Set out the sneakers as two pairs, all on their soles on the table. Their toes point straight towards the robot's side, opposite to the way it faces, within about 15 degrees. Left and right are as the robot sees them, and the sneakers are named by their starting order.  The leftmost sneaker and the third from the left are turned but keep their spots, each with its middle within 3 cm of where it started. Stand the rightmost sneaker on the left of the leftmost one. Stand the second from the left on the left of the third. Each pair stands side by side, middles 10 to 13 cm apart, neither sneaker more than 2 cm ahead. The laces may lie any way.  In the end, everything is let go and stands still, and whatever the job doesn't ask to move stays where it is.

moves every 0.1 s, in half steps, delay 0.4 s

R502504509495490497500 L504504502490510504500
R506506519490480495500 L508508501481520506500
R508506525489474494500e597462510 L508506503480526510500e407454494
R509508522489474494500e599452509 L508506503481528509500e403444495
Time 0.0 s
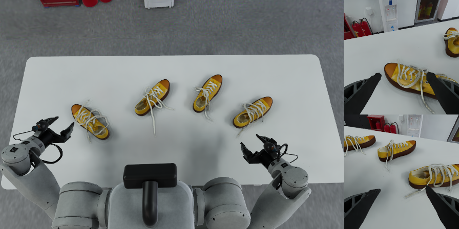C570 R587751316466559573591503540082e559732212 L388750335528558576594498466083e418739230

R509516516486476493500 L507512499480530507500
R509514519486476493500 L507512499481532506500
R507510523489474491500e582448529 L508508503484532506500
R508508525489474491500e582438529 L507506505484532506500e425432526
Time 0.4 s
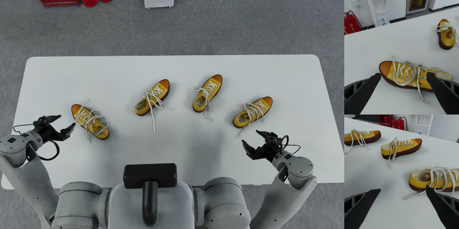C570 R588752320458564565585502552082e571728215 L390751336536567565589497454083e407734230

R509516516486476491500 L510504505486532505500e425424526
R509514519489476491500 L503510500483530507500
R509510522492476491500e558440545 L506510500483530505500
R510508523492476491500e559428546 L507504505484532503500
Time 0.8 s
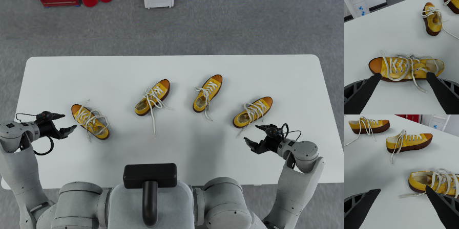C570 R590754325451572550573502568082e589718222 L393753336548576545574492433083e391722236

R512514516489474488500 L505502506486532505500e455422555
R510514518489474488500 L502502506485530508500
R510508520492476488500 L500502506485530508500
R510508520494476487500e533424559 L504500507486530505500e480424571
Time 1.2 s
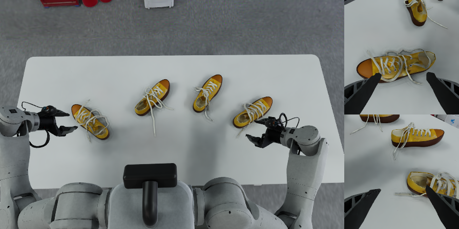C570 R592755330449578537560502580082e600707231 L395755335554581524558485420083e380709244

R510508520495476488500e531410563 L501496510487530509500
R515514517491476487500 L501494513488532511500
R513518515491476487500 L502492514488534508500e506426585
R516512518494476484500 L501492513487536509500e515420593
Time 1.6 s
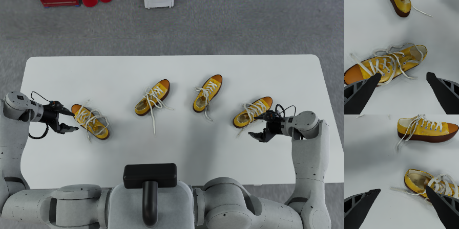C570 R594757334450583524545501589082e608693243 L397758335554584502539477411083e374696256

R520514514494476484500 L499492514486538512500e526416599
R518516511494476484500e475428586 L498492515488540516500e537414606
R515518514494476484500 L495490518489542518500e546420601
R513514518495476486500 L492490518490542519500e552430595
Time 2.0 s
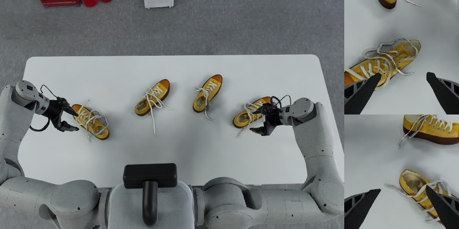C570 R595758339453587514531501595082e611676256 L399759335551585487525471408083e374686267

R513512521498476486500 L496492520493538519500
R511510522499476487500 L503498513496534517500
R506506513499486493500 L507500505498520510500
R506506510499488493500 L505502503499518508500
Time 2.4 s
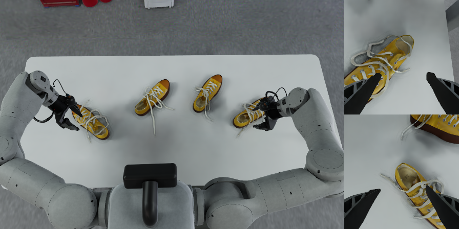C570 R598760343461592504513501599082e607661272 L400761335540586468504463407083e380675283

R508508515499484490500 L504504502499522508500e521478521
R505506517501484492500 L510504502501520507500e523474523
R506506513502486493500 L507502505505518509500
R508506512502486493500 L504502505508518506500
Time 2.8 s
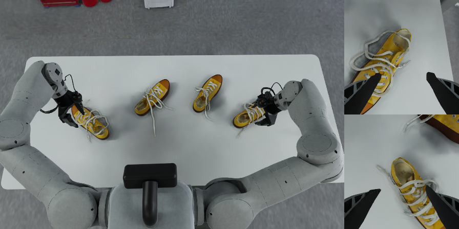C570 R600762346469595498499502600082e602659282 L400760337523588459489461409083e387669293

R505504514502486493500 L505502503507518505500
R502502511500490494500 L504500502505512503500
R504504510501484492500 L505502503514516504500e500466494
R505504509504478489500 L507504505520520504500e495460486
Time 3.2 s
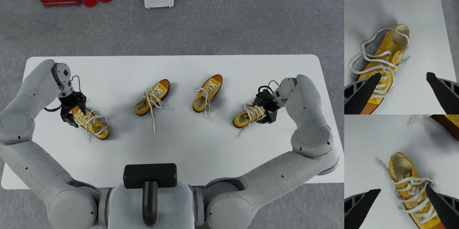C570 R601763349475597496488501599082e600658286 L402762338513590459478462410083e389665295

R501502507502486493500e500500500 L503498500512516505500
R500500506503488495500 L505498503514512501500
R501502507505484493500 L504504505518514500500
R500502506502484493500 L504502502517514498500
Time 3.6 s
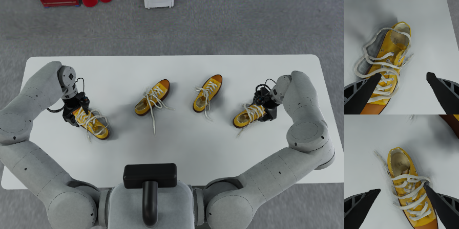C570 R602763351480598494478501598082e598658289 L403763338507593465470468410083e389662294

R500502506502486493500 L504502502516512500500
R501502507503486495500 L504502502516512500500
R501502504503484495500 L507502502517514498500
R501500504503490495500 L504502502511510498500
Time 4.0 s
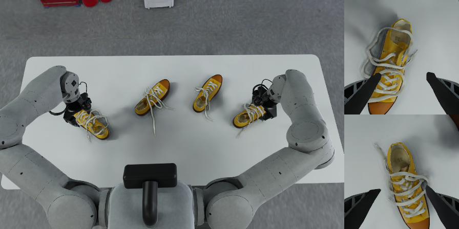C570 R603764352486599495468501595082e598658289 L403763339502597475461478411083e387658290

R501502504503490495500 L504502499509510498500
R502502506503486495500 L504502502511514498500
R500502506503484495500 L506504500514516498500
R500500506502490496500 L504502502510510499500
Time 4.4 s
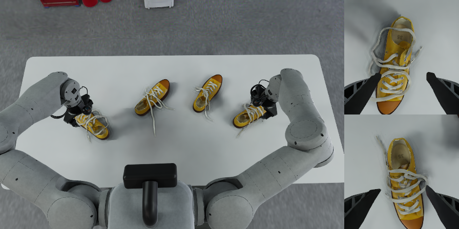C570 R603764354492600496458500591082e597657290 L404764340501599486452489413083e383657285

R501500504502490496500 L506502500507512499500
R502502506505486493500 L505502503508516501500
R500502506505484493500 L506504500510518502500
R498500504503490497500 L504502499507512502500
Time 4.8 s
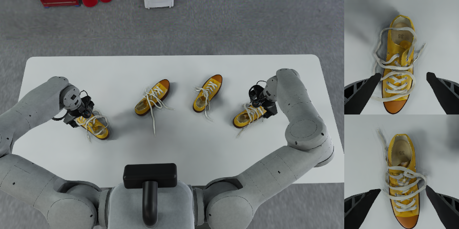C570 R604764355496600497450500587082e597656290 L405764340501600494444496417083e381657281

hold
hold
hold
hold
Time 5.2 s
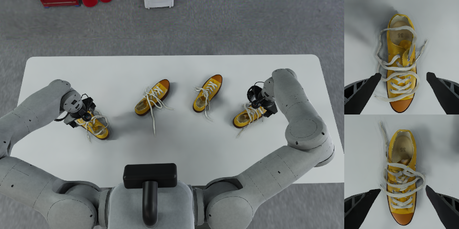C570 R604765356500600500442500582082e596656290 L406765340499600500436500424083e380657279

R499512498 L500512500
R499524498 L500524500
R499532496 L497530497
R500520497 L497520497
R500520500 L499522498
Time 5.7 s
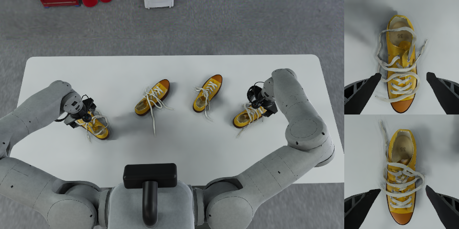C570 R604765356500600500442500581082e596656290 L406765341500600501435500424083e379657279

R498526501 L500526500
R499532498 L499530498
R500520500 L499520498
R501520502 L499522498
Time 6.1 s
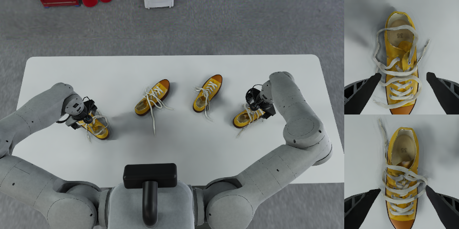C570 R604770356500600500442500581082e596658292 L406770341500600501435500424083e380659281

R500524503 L500526500
R500532497 L499530498
R500520500 L499520498e498516504
R500518500 L499520498e500518503
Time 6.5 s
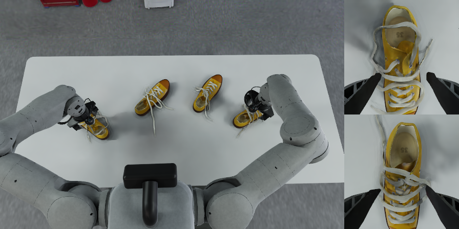C570 R604775356500600500442500581082e595660294 L406774341500600501435500424083e381660283

R500522503 L502524499
R500526500 L500526497
R500522500 L500520500
R500514500 L501514502
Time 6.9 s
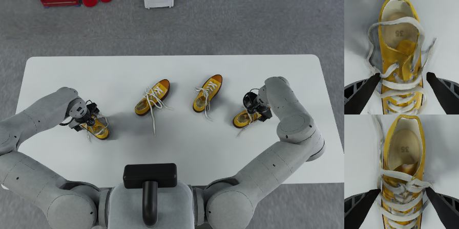C570 R604779356500600500442500581082e594663295 L406779341500600500435500424083e382662285

R500510500 L501510502
R500506503500500500460e491496511 L501506502500502500460
R500502503500500500460e491496508 L501504502500502500460
R500500503502500499460 L499504498500500500460
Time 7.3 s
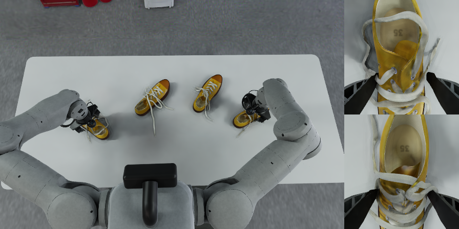C570 R604783355500600500442500581082e593665297 L406783340500600500435500424083e382664286

R500500503502500499460 L499504498500500500460
R498500501500500500460 L499504498500500500460
R469468490 L500476500
R442436479 L500448500
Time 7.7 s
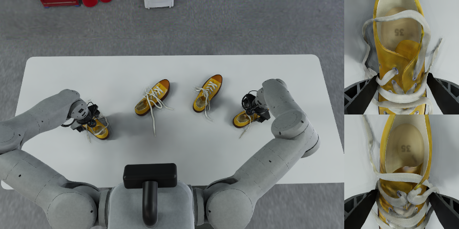C570 R604784355500600499442500581078e592664298 L406783341500600500435500424076e382664286

R423416480 L500430506
R423416480 L502426511
R424418477 L501428510e484494466
R425418475 L502428511e482498468
